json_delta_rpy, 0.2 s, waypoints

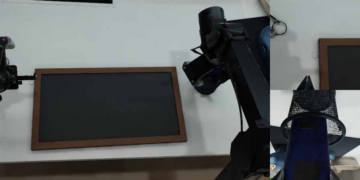R 393 -377 157, 19 -51 -84, 92 38 -2, 52. L 358 212 127, 53 -10 -84, 0 -99 12, 0. Camera 9 -1 869, 38 -14 -91, -5 -99 14

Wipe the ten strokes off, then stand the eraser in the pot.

{"right": {"position": {"x": 4.5, "y": 1.0, "z": -16.1}, "rotation": {"roll": 0.4, "pitch": -1.4, "yaw": 0.3}, "grip": 0.13}, "left": {"position": {"x": -0.1, "y": 0.0, "z": 0.2}, "rotation": {"roll": -0.1, "pitch": 0.0, "yaw": -0.1}}}
